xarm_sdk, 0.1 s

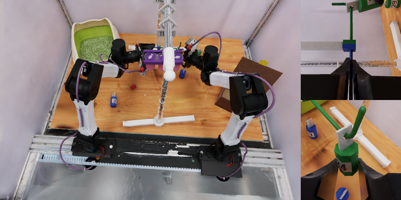R 474 -98 162, 66 73 -16, 75 -63 22, 32. L 472 47 214, 34 -94 -3, 0 3 -100, 5. Camera -193 27 921, 46 2 -89, 6 -100 1
right.set_servo_cartesian([473.6, -98.4, 161.6, 126.5, -74.1, 102.4])
right.set_gripper_position(307)
left.set_servo_cartesian([472.0, 47.0, 214.3, -91.9, 0.5, -160.0])
left.set_gripper_position(51)

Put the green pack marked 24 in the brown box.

right.set_servo_cartesian([475.7, -111.6, 157.4, 135.5, -64.5, 93.6])
right.set_gripper_position(151)
left.set_servo_cartesian([473.9, 48.0, 214.3, -92.1, 0.6, -159.1])
left.set_gripper_position(0)
